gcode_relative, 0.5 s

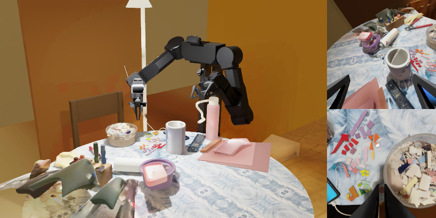R 532 -41 136, 22 21 -95, 71 -70 1, 8. L 356 243 284, 92 0 -39, -13 -94 -31, 99. Camera 1701 1209 811, -70 -63 -34, -67 74 0

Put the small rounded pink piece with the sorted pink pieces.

T1 G91 G1 X-46.9 Y30.5 Z-28.9 A0.4 B0.0 C-1.4 S1.1
